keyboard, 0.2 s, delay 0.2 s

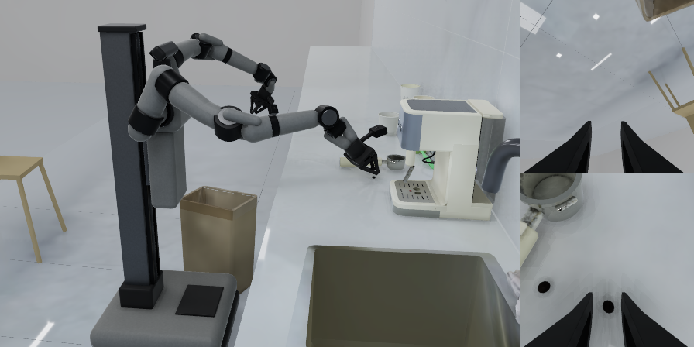R 354 545 1524, 64 74 21, 31 0 -95, 23. L -27 540 2294, -45 84 31, -76 -17 -63, 23. Camera 573, 0 34 94, 100 0 0

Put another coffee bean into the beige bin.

R> a1 f6 w1
